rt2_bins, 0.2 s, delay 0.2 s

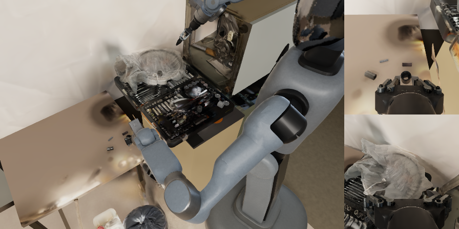R 656 -213 224, 54 9 -84, 14 -99 -1, 103. L 599 297 -71, 66 -18 -73, -27 -96 -1, 29. Camera -38 734 941, 42 -52 -75, -78 -62 -1

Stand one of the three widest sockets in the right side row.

0 128 128 128 128 128 128 0 128 128 128 128 128 128 255
